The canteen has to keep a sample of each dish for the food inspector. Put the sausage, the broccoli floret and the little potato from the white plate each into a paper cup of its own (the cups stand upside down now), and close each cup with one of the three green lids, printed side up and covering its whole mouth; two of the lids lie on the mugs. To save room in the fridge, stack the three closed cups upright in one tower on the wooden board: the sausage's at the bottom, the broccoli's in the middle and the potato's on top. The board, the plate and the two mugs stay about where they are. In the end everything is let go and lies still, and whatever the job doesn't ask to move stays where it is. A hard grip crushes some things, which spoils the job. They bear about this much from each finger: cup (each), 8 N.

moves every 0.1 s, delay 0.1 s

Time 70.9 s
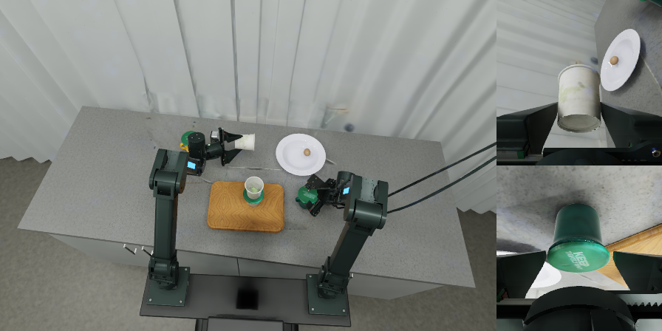C559 R561772372459584536434500425085 L494741423588519543497593465058

R500501503
R502501502
R502502501
R502502501
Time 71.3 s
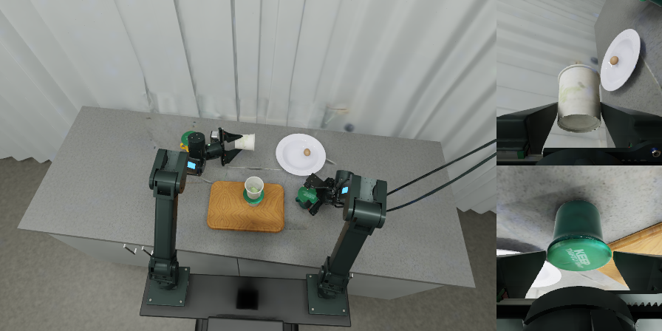C559 R561772373460584536434500425085 L494741423588519543497593465058

R502501501
hold
R501500500500501499491
R500500500500501499491
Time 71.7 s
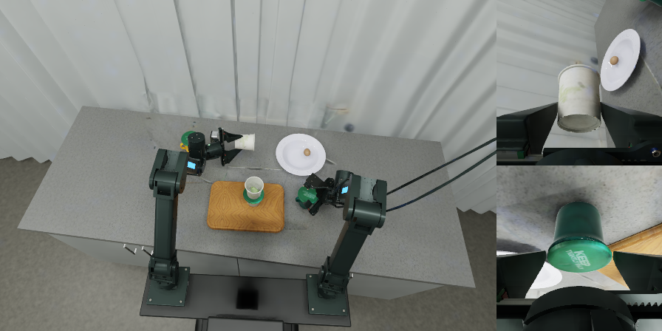C559 R561772373461585536433501426083 L494741423588519543497593465058

R500500500500501499494
R500500500500500499494
R501500499500500500494
R501500499500500500504
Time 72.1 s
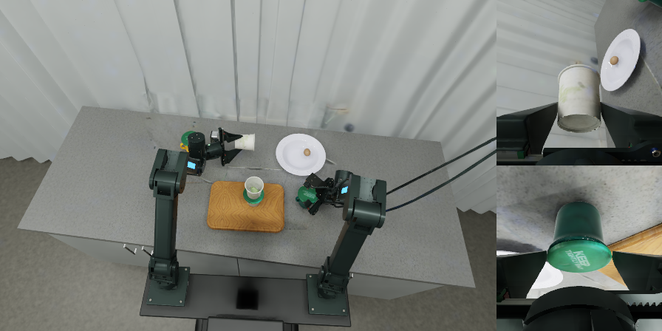C559 R561772373461585536433501426083 L494741423588519543497593465058

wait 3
R499491500
R498482501
R491474502500497500500
R485471503500494501500
R470466500500492501500
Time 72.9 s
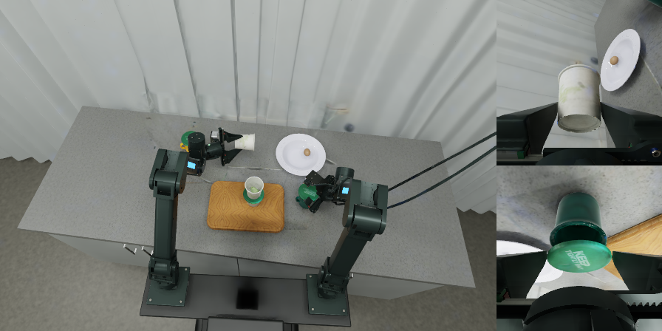C559 R559764374461585536435502424083 L494741423588519543497593465058

R458462498499492502500
R451462498499492502500
R452465498499493502500
R457472498499494501500
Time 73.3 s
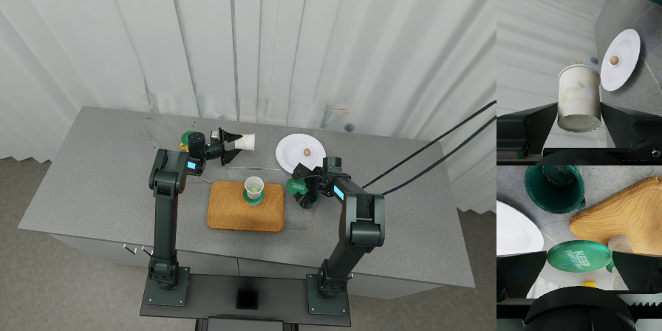C559 R543751373457585531444502417083 L494741423588519543497593465058

R462477499499495501500
R468482499499496501500
R467483500499496501500
R465483500500496501500
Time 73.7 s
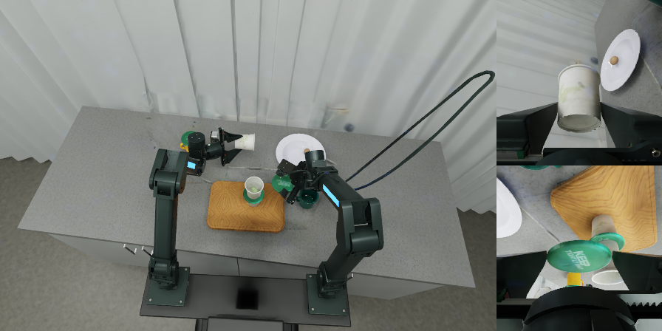C559 R530744373455585527450501413083 L494741423588519543497593465058

R468485500500496501500
R467488500500496501500
R466490501500495501500
R468492500499496501500
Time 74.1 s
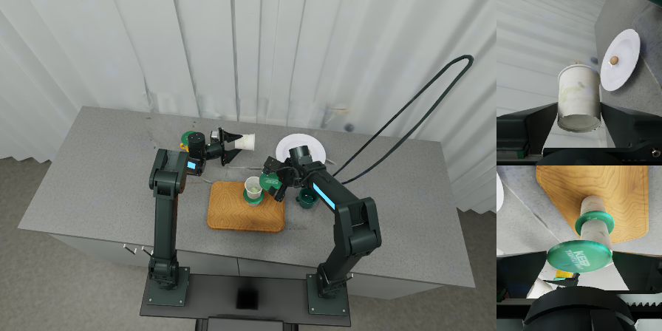C559 R518739372453585525457502410083 L494741423588519543497593465058

R474497500499496501500
R478502500499497501500
R481504501499497501500
R483502502500497502500
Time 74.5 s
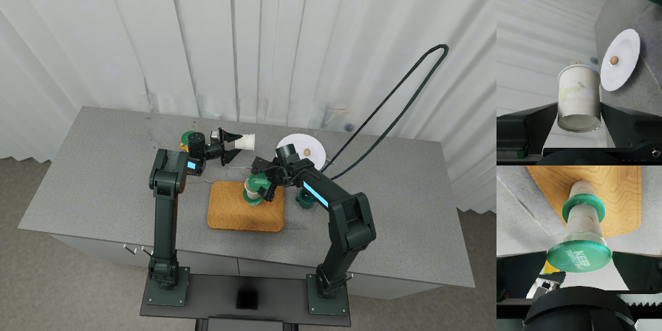C559 R510740371452585520461500408083 L494741423588519543497593465058

R487500503
R491502503
R494504503501499501500
R495506503
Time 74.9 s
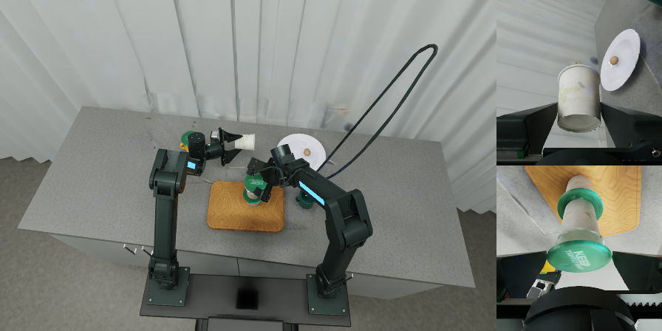C559 R508741372451585520463501407083 L494741423588519543497593465058

R495507501500498501500
R496508501
R496505501
R496501501
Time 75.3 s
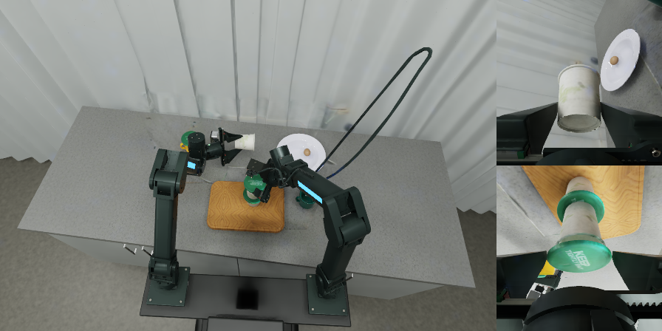C559 R508744372451585520464501407083 L494741423588519543497593465058

R496499501
R496500501
R496499501
R496499500
R496499500
R497499500
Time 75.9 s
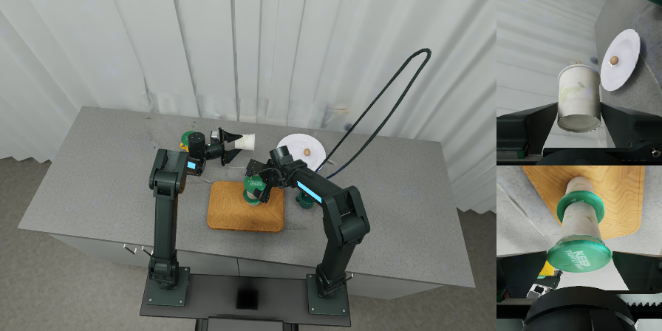C559 R507744372451585520464501407083 L494741423588519543497593465058

hold
hold
hold
R500502501500501501500
R500506501500501502500
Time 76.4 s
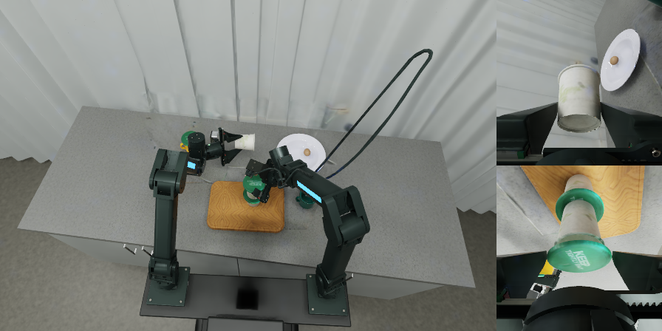C559 R507743373450584520464501407083 L494741423588519543497593465058

R500507500
R501509499
R501508500
R501508499
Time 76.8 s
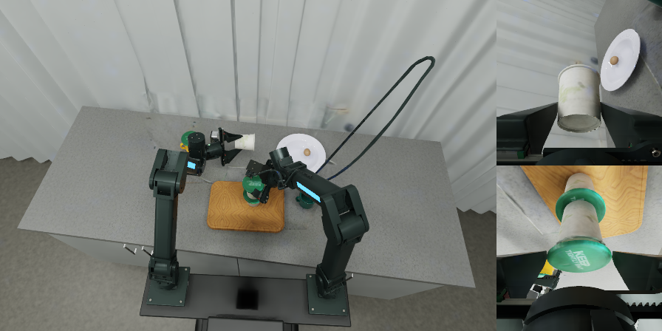C559 R506746373449583520464501407083 L494741423588519543497593465058

R502505499
R502503499
R502502499
R502502499
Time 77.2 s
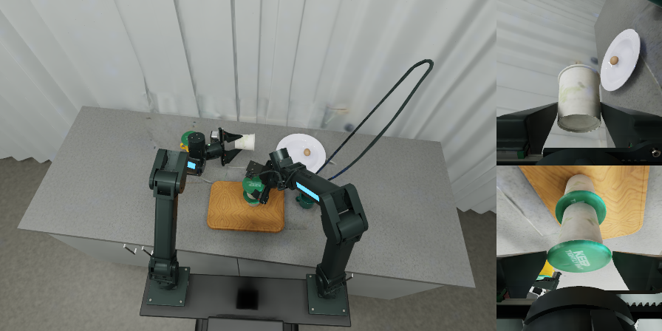C559 R506747373449583520464501407083 L494741423588519543497593465058

R502503499
R502502499
R501502499
hold
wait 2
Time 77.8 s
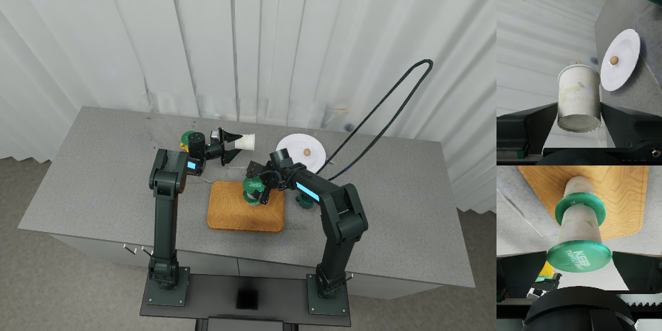C559 R506747373449584520464500407083 L494741423588519543497593465058

hold
R500500500500501501514
hold
hold
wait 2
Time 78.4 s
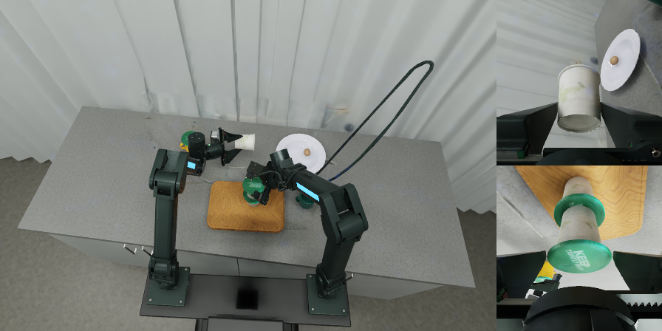C559 R506748372448583520463499407085 L494741423588519543497593465058

hold
R509494497
R517489493
R518488495495503504500
R514491498490507509500
R507495506486510512500
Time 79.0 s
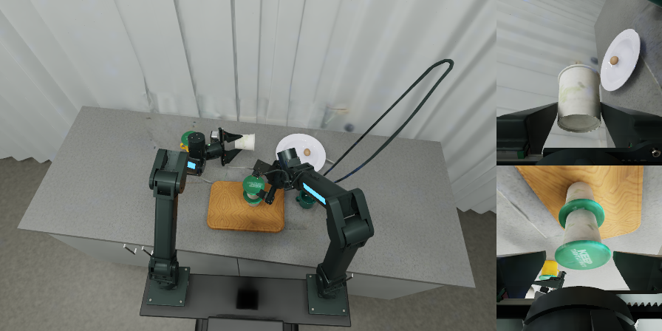C559 R513744372445582519458493409085 L494741423588519543497593465058

R502496513485511513500
R499499516485511514500
R500499516485512514500
R499499517485512514500
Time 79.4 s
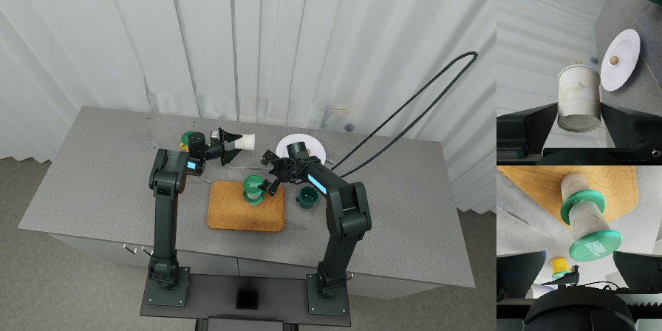C559 R513742378435574515448470420085 L494741423588519543497593465058

R499498518485512514500
R499498518485512514500
R499498518486512514500
R499498518486511514500
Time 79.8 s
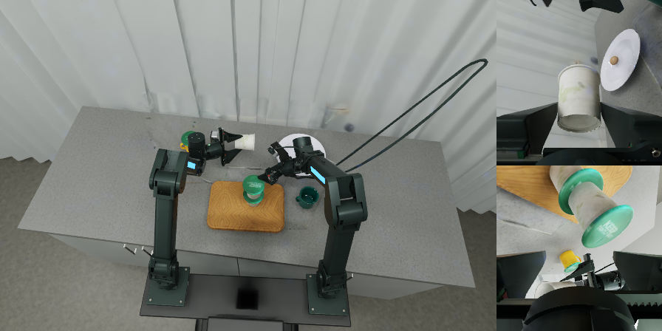C559 R513741385425565514444448436085 L494741423588519543497593465058

R500498519486511514500
R500499519486512514500
R500499520486512514500
R500498520486512514500
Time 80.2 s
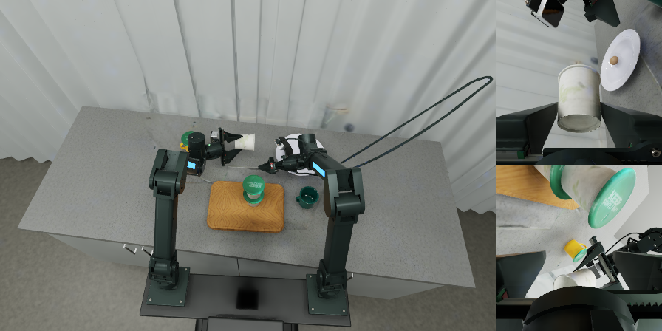C559 R513740392417553516446429455085 L494741423588519543497593465058

R500498521486512514500
R500498521486512514500
R500498521486512514500
R501498521486512514500
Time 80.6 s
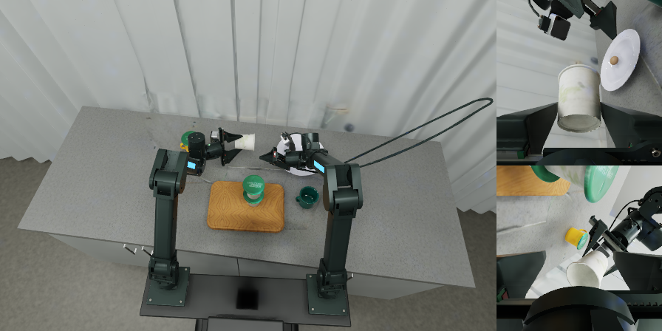C559 R514739399412543520453416474085 L494741423588519543497593465058

R501498521486512514500
R501499521486512514500
R501500521486512514500
R501500521486512513500
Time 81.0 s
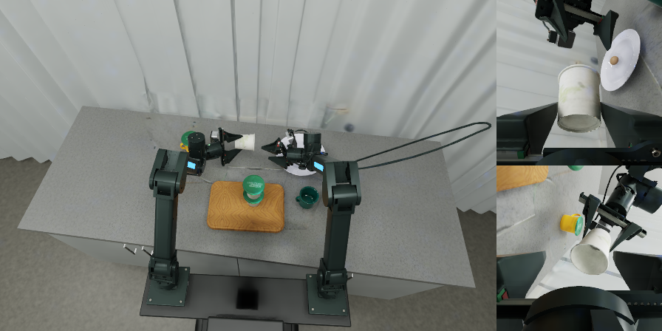C559 R515738408409530529469405499085 L494741423588519543497593465058

R502500521486512513500
R502500519487511512500 L506500500
R502501517489510510500 L511500499
R502501514491509508500 L512500499
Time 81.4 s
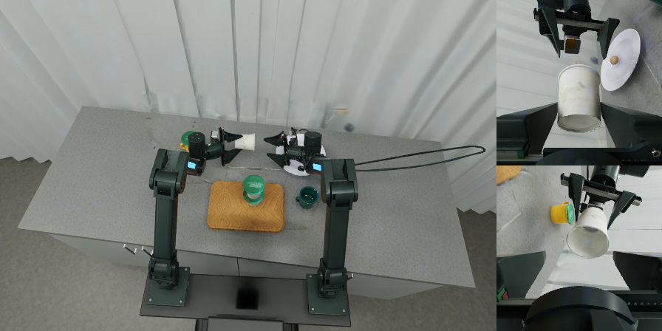C559 R515737415409521536485403517085 L495741423588519544497594465058

R502502511494507505500 L510500499
R501503509495506505500 L508500500
R501504508494506505500 L506499501500498501500
R501503507494507505500 L508499500
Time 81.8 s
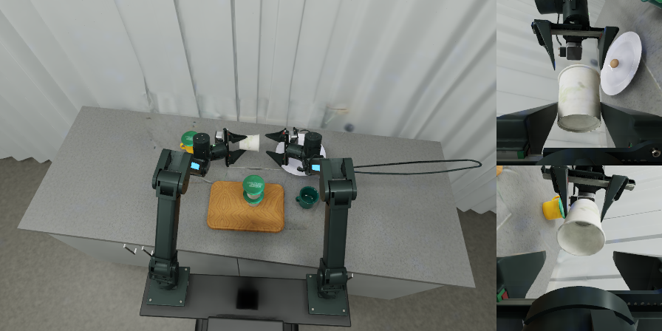C559 R516736419410516541494403525085 L498741423588520543497594465058

R500503506494507505500 L508499500
R500504505495506504500 L506499500
R500504504497504502500 L503498500
R500504503
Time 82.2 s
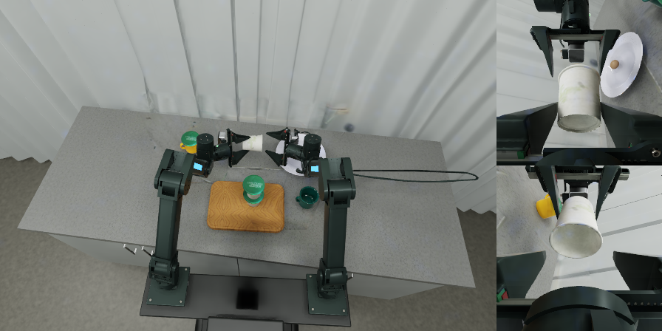C559 R516736420412514545501405532085 L501741422588520544496594465058

R500504502
R500504502
R500505502
R500504501
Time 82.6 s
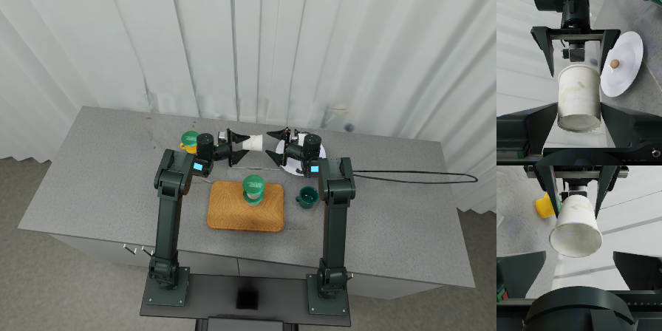C559 R516737420412514546501405532085 L501741422588520544496594465058

hold
hold
hold
hold
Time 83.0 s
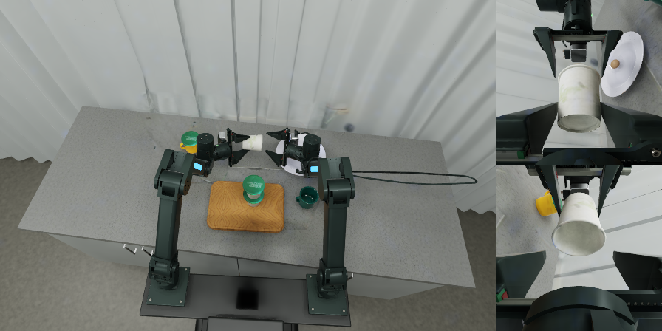C559 R516737421413515546501405532085 L501741422588520544496594465058

R494501500500499500493
R490501500500499501493
R489500500500499501495
R494498501
R495498502
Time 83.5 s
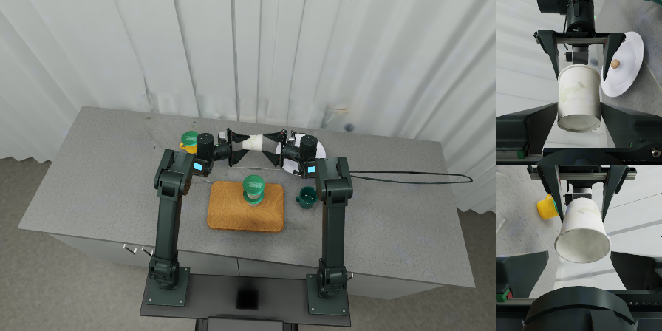C559 R513738420412514545501405532078 L501741422587520544496594465058

R494498502
R492498501
R490498500
R491498499
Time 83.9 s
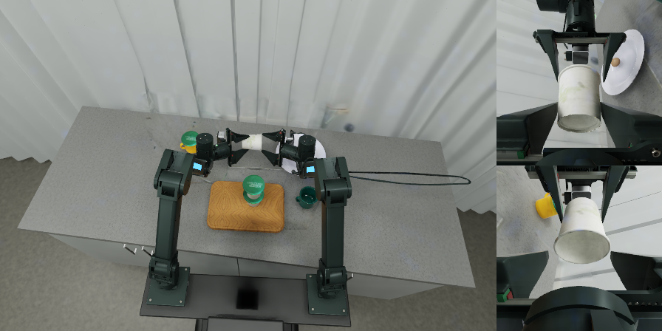C559 R511738421413514546501405532078 L500741423587520545496594465058

R495499499
R500499502
R501499502
R501499502
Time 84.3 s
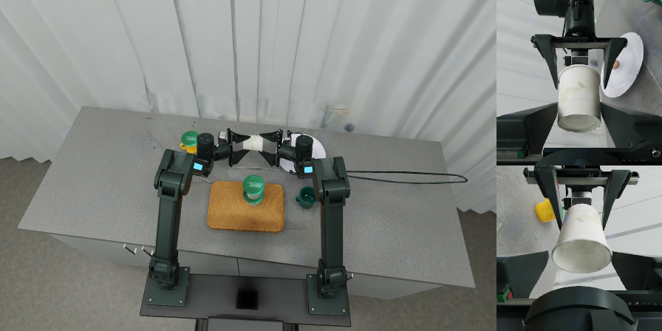C559 R510738420412514545501405532078 L501741422588520544496594465058

R501498501
hold
R501499501500501500490
R501499501500501500490
R500499500500500500494
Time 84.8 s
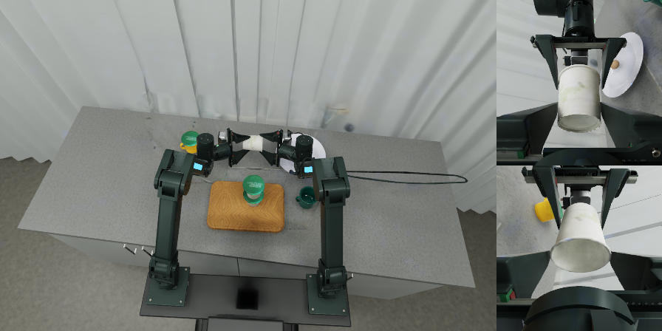C559 R510737421412514546501405531071 L501741422588520544496593464058

hold
hold
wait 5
L499500501500500500518
L500500501500500500518
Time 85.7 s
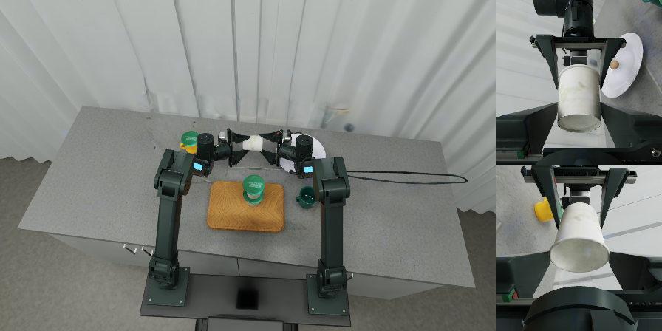C559 R510738421412514546501405532071 L501741422588520544496593465064

L500501500500500500511
L502502498
L502502498
L501502498
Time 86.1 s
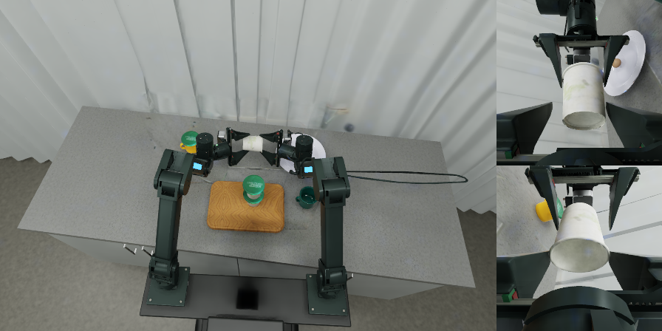C559 R510738421412514546501405533071 L501740423587519544497594466075

L501502498
R504500500 L489502499
R508500500 L477501500
R508496496503497494500 L469501502503503506500
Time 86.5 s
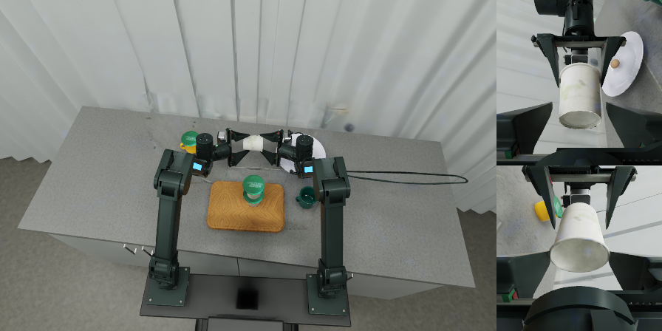C559 R511738421413514546502405532071 L498741422588520544496593464075

R505492492506493489500 L469500503508506511500
R499483485509490484500 L473501504511510515500
R496480480510489483500 L473503504512511516500
R494479477510488482500 L472506505511510517511
